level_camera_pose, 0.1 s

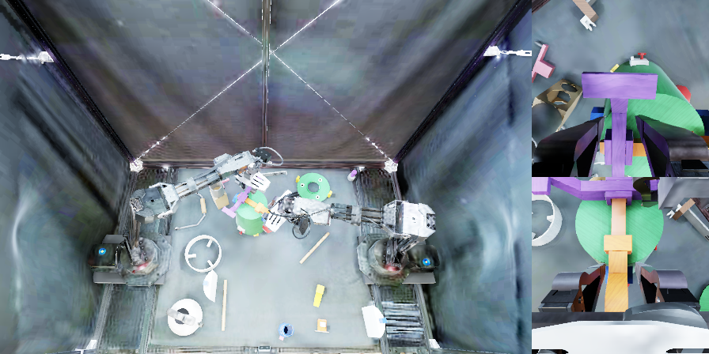R 18 1041 386, -42 87 24, 53 3 85, 36. L -54 1033 472, -2 100 1, 85 2 -53, 29. Camera 1228, 1 89 45, 100 -1 0
R505760346458587524553503585036 L487758368498600501585502447029

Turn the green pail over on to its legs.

R504760346458588524553503585039 L488758368499600501585501447031
